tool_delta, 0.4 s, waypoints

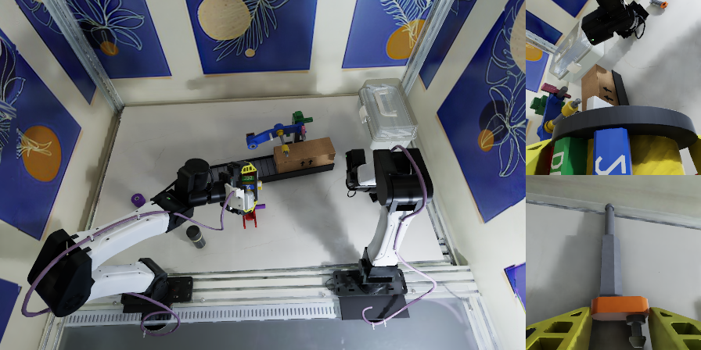R 405 926 522, 80 56 21, 25 0 -97, 35. L -51 740 428, 85 37 37, 0 70 -71, 83. Camera 941, -3 85 53, 100 3 0

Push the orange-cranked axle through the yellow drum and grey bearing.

R518501487499501500488 L471491475509495505489
